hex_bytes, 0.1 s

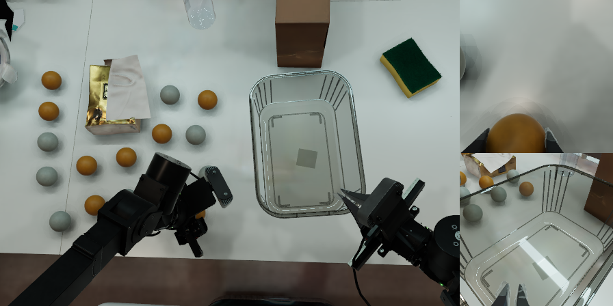R 127 710 113, -69 37 62, 66 -2 75, 6. L -136 818 105, 25 96 12, 45 0 -89, 33. Camera 845, -8 96 26, 100 8 0

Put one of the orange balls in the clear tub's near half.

80080080080180C7F8EE884080876E7CB7F282CBBC
